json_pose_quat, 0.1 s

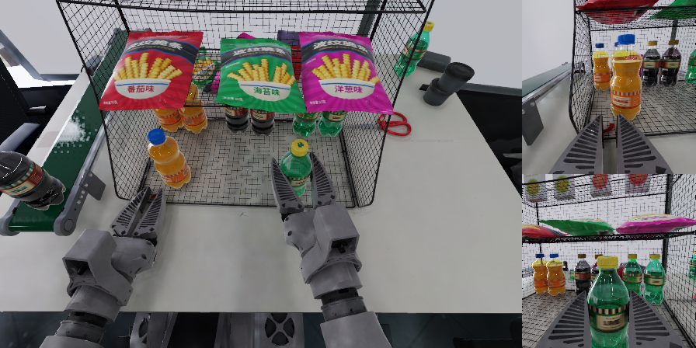R 588 -193 102, 98 19 -8, 19 -98 -1, 68. L 555 102 27, 97 -8 -24, -8 -100 -1, 23. Camera 316 -129 494, 53 0 -85, 1 -100 0
{"right": {"position": [0.588, -0.193, 0.102], "rotation": [0.068, -0.733, -0.067, -0.674], "gripper": 0.068}, "left": {"position": [0.555, 0.102, 0.027], "rotation": [0.022, 0.786, -0.033, 0.617], "gripper": 0.023}}

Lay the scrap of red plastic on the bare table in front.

{"right": {"gripper": 0.060}, "left": {"position": [0.554, 0.102, 0.027], "rotation": [0.033, 0.786, -0.046, 0.616], "gripper": 0.024}}
